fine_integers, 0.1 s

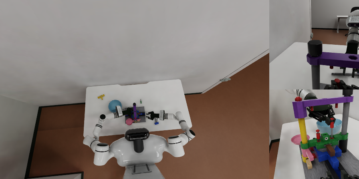R 262 -133 93, 19 86 -48, 97 -24 -5, 24. L 313 8 163, 20 -90 -40, -98 -21 0, 10. Camera 74 11 1396, 36 -2 -93, -10 -100 -1
26186,-13295,9278,-17836,-13616,-10177,2380,31282,785,16293,16918,-13633,11135,1019

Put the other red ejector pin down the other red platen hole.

26174,-13311,9270,-17831,-13609,-10179,2432,31280,789,15672,16910,-13644,11141,0
